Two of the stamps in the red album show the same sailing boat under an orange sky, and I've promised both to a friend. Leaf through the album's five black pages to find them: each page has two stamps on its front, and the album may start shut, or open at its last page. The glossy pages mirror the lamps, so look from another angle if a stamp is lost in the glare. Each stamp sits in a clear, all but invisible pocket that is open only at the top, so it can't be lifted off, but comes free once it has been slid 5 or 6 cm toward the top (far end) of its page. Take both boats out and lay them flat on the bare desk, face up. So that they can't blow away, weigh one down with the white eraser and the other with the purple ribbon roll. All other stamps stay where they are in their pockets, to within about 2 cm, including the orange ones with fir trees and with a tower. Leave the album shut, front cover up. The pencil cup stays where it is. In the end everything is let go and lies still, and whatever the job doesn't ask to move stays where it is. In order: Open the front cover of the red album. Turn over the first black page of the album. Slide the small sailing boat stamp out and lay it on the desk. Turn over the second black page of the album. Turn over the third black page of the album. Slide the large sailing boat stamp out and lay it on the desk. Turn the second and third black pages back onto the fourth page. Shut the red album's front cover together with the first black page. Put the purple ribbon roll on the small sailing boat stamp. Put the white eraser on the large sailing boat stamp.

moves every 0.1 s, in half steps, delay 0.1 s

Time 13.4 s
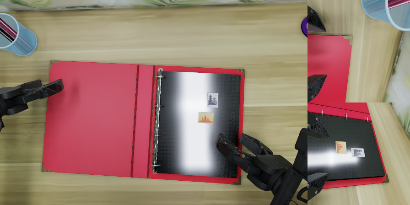C586 R540661242461580546589546495070e606588144 L422668278541581542590457495082e384597177

L528468458500500504493
L537492450500500504495
L539506448
L522504471
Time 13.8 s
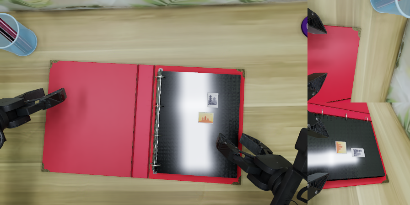C586 R540661242461580546589546495070e606588144 L428665269539582541591459495076e385598170

L517502477
L517500477500500502500
L519502475
L515502481
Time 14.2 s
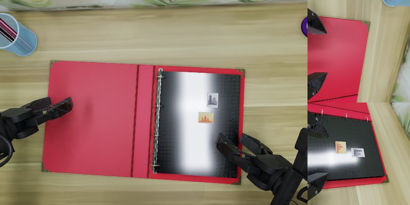C586 R540661242461580546589546495070e606588144 L432665264539583541591460495076e386598166

L511502485500500502500
L507500488
L507500490
L508500492
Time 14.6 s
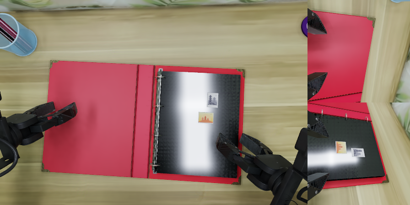C586 R540661242461580546589546495070e606588144 L433665262538583541592461494076e387598163

L508500492
L508500492
L504500494
hold
